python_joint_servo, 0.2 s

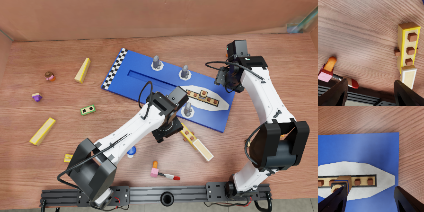R joints 2 107 89 -59 6 26, 408 -256 151, 25 -11 -96, -42 -91 0, 57. L joints -44 103 82 -68 12 -71, 211 -9 129, -15 -15 -98, 45 -89 6, 57. Camera 32 32 909, 36 -1 -93, -4 -100 0
right.servo_j([0.029, 1.860, 1.555, -1.028, 0.108, 0.453])
right.gripper.move(0.057)
left.servo_j([-0.763, 1.804, 1.423, -1.195, 0.213, -1.243])
left.gripper.move(0.057)

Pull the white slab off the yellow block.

right.servo_j([-0.028, 1.817, 1.609, -1.058, 0.060, 0.379])
left.servo_j([-0.803, 1.911, 1.539, -1.221, 0.323, -1.363])
left.gripper.move(0.058)
